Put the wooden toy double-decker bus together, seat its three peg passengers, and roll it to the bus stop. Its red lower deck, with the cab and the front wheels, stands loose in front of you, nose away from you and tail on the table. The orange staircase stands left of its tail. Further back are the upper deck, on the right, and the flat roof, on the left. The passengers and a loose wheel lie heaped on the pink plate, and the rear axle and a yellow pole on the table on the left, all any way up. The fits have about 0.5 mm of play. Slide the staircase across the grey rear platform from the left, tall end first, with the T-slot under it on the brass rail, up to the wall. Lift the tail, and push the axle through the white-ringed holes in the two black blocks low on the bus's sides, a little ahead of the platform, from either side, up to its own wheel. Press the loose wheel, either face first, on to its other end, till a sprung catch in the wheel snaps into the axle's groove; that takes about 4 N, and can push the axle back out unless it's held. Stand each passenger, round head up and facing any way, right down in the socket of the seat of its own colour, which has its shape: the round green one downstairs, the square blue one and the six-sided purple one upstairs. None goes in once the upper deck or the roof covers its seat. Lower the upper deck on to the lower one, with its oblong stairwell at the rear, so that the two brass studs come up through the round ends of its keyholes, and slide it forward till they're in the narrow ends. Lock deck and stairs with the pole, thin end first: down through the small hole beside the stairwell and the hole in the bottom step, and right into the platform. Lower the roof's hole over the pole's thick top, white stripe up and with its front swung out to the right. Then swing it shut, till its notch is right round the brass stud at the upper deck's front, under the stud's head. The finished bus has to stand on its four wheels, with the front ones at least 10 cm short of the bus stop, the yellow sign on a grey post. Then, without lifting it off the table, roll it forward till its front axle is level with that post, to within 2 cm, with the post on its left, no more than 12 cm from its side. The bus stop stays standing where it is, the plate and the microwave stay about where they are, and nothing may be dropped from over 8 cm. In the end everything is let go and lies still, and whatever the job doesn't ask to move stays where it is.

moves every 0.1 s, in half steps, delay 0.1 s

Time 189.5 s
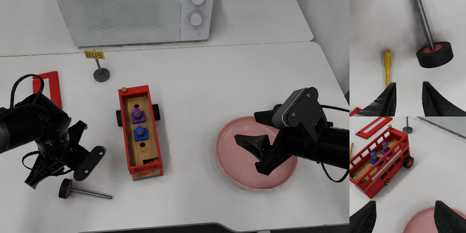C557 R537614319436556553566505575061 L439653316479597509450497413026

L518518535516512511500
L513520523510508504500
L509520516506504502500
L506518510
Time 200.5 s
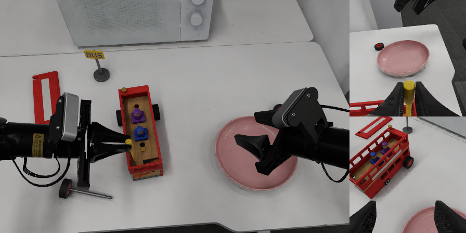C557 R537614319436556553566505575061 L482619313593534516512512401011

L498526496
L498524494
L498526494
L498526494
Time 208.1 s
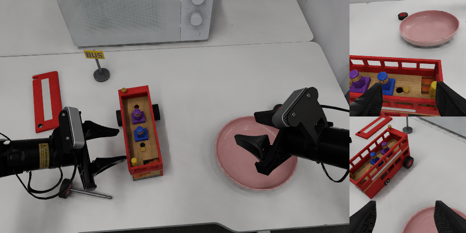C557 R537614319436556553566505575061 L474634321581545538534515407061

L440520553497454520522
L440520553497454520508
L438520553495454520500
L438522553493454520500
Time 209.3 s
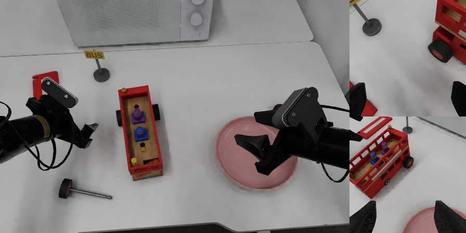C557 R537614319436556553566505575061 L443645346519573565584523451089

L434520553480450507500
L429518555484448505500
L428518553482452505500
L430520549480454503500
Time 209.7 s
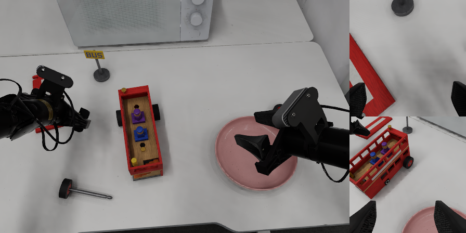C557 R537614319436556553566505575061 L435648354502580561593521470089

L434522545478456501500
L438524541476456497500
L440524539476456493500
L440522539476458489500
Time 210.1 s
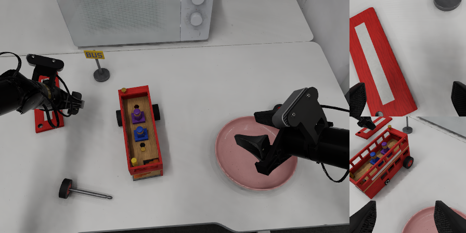C557 R537614319436556553566505575061 L425651362487586550598519492089

L440522539477458485500
L444522538479462483500
L461516522485474487500
L469516519487478487500
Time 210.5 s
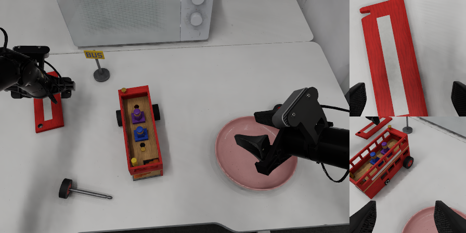C557 R537614319436556553566505575061 L415655369484592537598512513089

L471514519489480487500
L473512521489482485500
L477510517491486488500
L479512511492490492500
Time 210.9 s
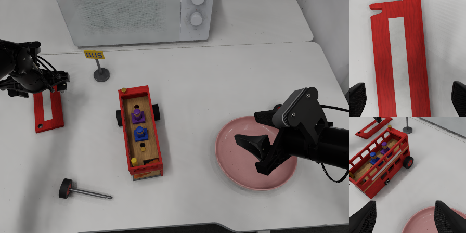C557 R537614319436556553566505575061 L411657372487595530597506524089

L486514507494492494500
L488514507494494494500
L490514508496494494500
L490514508496496496500
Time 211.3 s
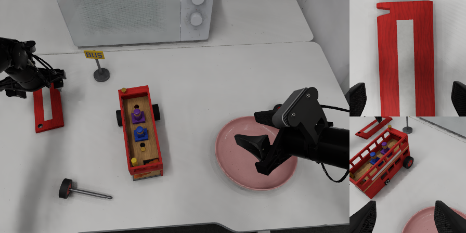C557 R537614319436556553566505575061 L409659374489596526596503528089

L490512506496496496500
L492508504
L496504502
hold
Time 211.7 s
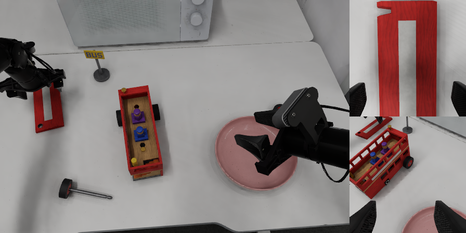C557 R537614319436556553566505575061 L408661374490596525595502530089

hold
hold
hold
hold
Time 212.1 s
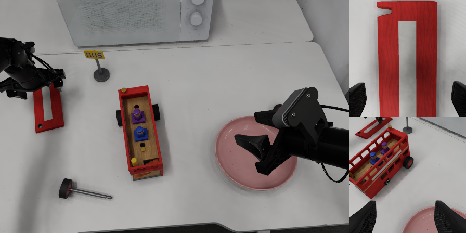C557 R537614319436556553566505575061 L408661374490596525595502530089

hold
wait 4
L500514500
L500524502
L500530502
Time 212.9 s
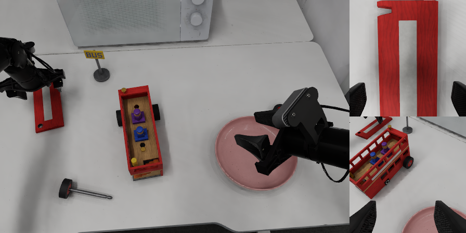C557 R537614319436556553566505575061 L408662374491597524595502530089

L500530504
L500522502
L500520500
L498520500
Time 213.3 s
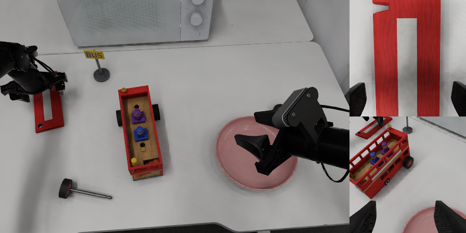C557 R537614319436556553566505575061 L408665375491597524595502530089

L498524500
L498526500
L498520498
L498514498
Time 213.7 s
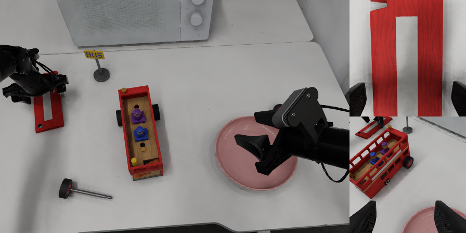C557 R537614319436556553566505575061 L408668375491597524595502530089

L498512498
L498508500
L498508498
L498508498
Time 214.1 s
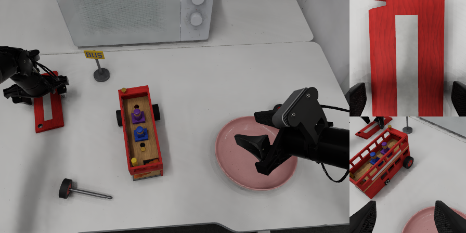C557 R537614319436556553566505575061 L408669375491597524595502530089

L498508498
L498504500502500500477
L500502500502500500477
L500500500502500500488
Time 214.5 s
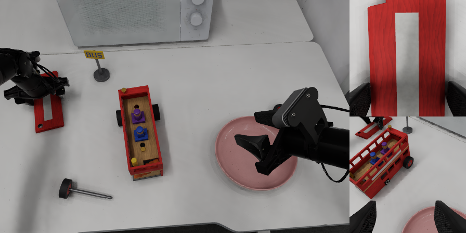C557 R537614319436556553566505575061 L408670375491597524595501530077

L500500500502500500492
L500500500500500500491
L500500500500500500491
hold
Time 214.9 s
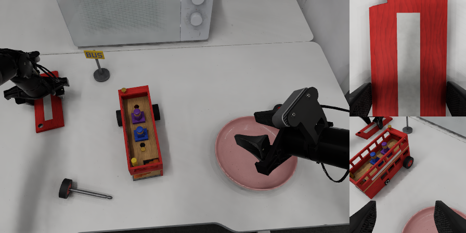C557 R537614319436556553566505575061 L408670375491597525595501530076

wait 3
L500476500
L502450500
L502412502504500500490
L502374510510500500490
L503346514516502503490
L505336512518502503490
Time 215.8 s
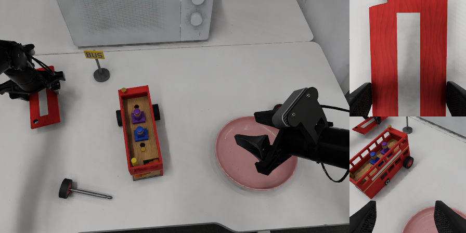C557 R537614319436556553566505575061 L408660374491596525595501531076

L532348501514504503490
L562364491512506503490
L585400484508508502490
L593428480504510500490
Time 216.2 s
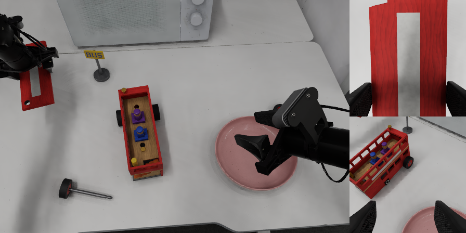C557 R537614319436556553566505575061 L414637374490594533596500529076

L589446480502508500490
L557460485502506502490
L557462485504506502490
L565464481504506502490
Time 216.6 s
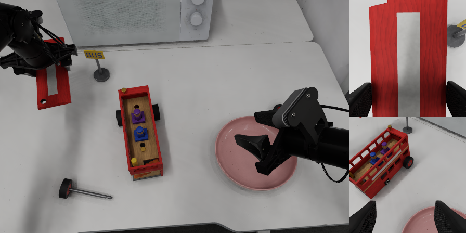C557 R537614319436556553566505575061 L426634372492594533597500526076

L579466473502506502490
L561474477
L559480473500506502490
L563480469500506502490
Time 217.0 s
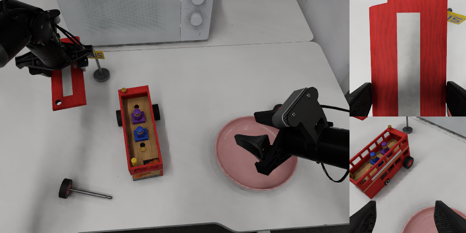C557 R537614319436556553566505575061 L437631369492594534597500523076

L572480465500506502490
L557480473500506502490
L557484469500506502490
L562484463500506502490
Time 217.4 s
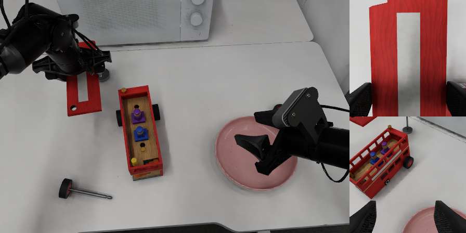C557 R537614319436556553566505575061 L447631365493594533598500520076

L572486457500506502490
L556484466502506502490
L554484464502506502490
L556484458502506502490
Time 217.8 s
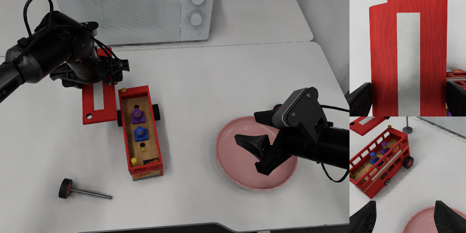C557 R537614319436556553566505575061 L457632359493594533599501517076

L566484453502508502490
L550484464502506502490
L550484460502506502490
L552486454502506504490
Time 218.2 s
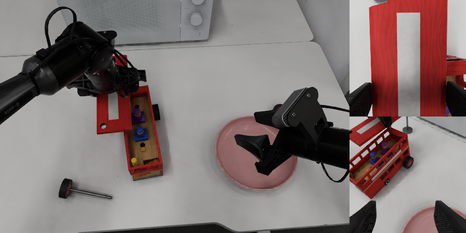C557 R537614319436556553566505575061 L467632353494594533599501513076

L561486445502506504490
L546486458502506502490
L542486458502506502490
L538486460502506502490
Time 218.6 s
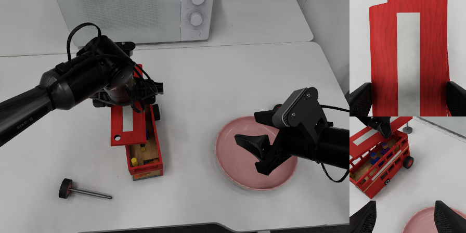C557 R537614319436556553566505575061 L476632346494594534599502510076

L536486460504504502490
L536486460502506502490
L527486467
L517490479
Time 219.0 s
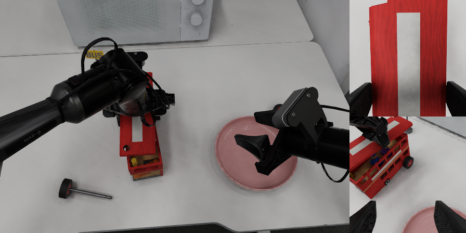C557 R537614319436556553566505575061 L482633340495594534600503507076

L509496484
L507498488504502502490
L508500490
L510498492
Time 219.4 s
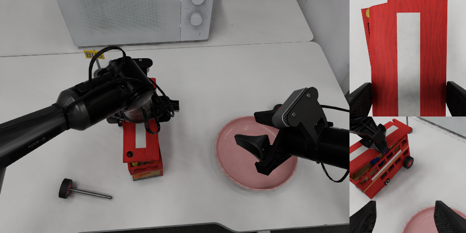C557 R537614319436556553566505575061 L483635338494594534600504507076

L512498493
L512496495
L510492496
L506488498
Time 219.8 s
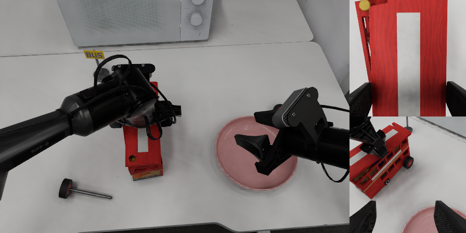C557 R537614319436556553566505575061 L485636337494594534600504507076

L504488500
L504488500
L504488500
L504488500
L504490500
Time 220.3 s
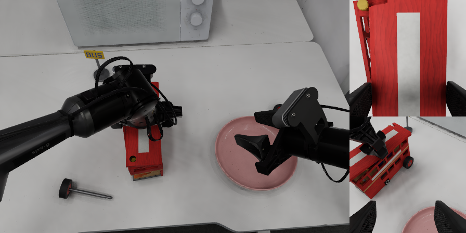C557 R537614319436556553566505575061 L485636336494593535600504507076

L502490500
L502492502
L500494502
hold
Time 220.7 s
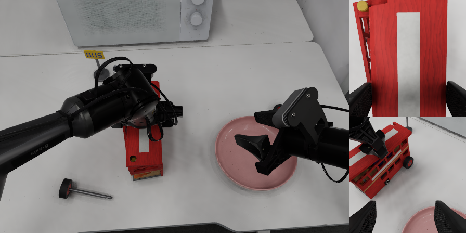C557 R537614319436556553566505575061 L485636336494593536600504506076

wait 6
L498504500
L496506502
L496508502
L496510504
L496512504500500498490
L496514504
L498514502
L498512502
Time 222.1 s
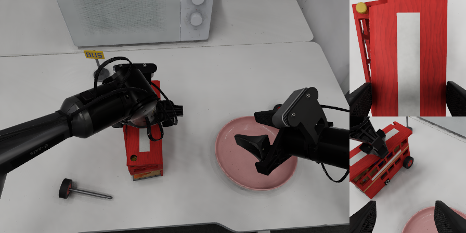C557 R537614319436556553566505575061 L486636337495593536600503506076

L498510500
L498510500
L498508500
L498504502
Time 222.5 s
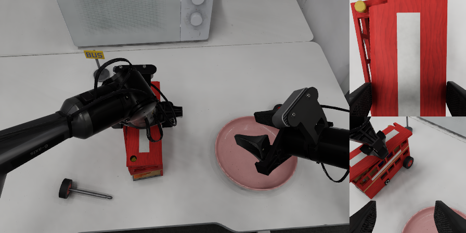C557 R537614319436556553566505575061 L485637337495593536600503505076

hold
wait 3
L500502498
L498504498
L498504498
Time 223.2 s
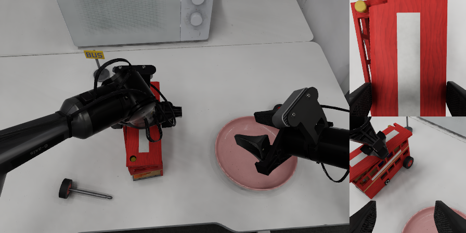C557 R537614319436556553566505575061 L485637337495593536600503505076

L498504500
hold
hold
hold
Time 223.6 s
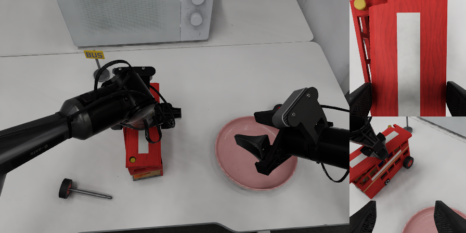C557 R537614319436556553566505575061 L485638337495593536600503505076

hold
L500504500500500500507
L500508500
L502512502
L502514502
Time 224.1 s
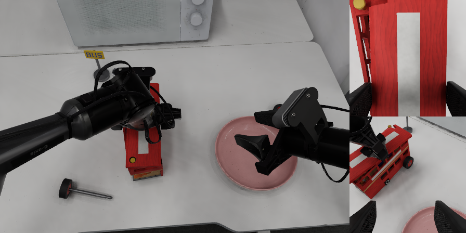C557 R537614319436556553566505575061 L485638337496593536600503505076

L502518502
L500520502
L500518502
L500516502
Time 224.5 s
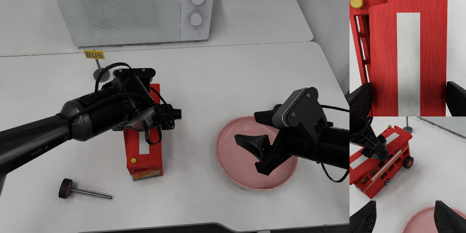C557 R537614319436556553566505575061 L485639337497593537600502505076

L498514502
L498512500
L498512500498500502514
L500510500498500502506
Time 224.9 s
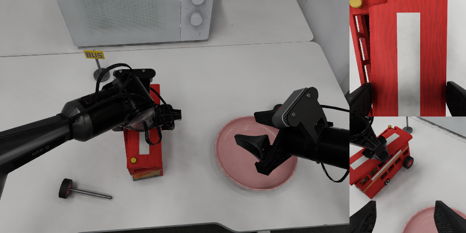C557 R537614319436556553566505575061 L485640337497593537600502505078

L500510500
L500508500
L500504500
hold
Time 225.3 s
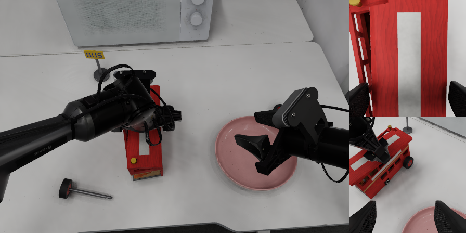C557 R537614319436556553566505575061 L485641337496593536600502505082

hold
L500494500
L500490498
L500490498
L500492498
L500492498500500502517
L500494498500500502517
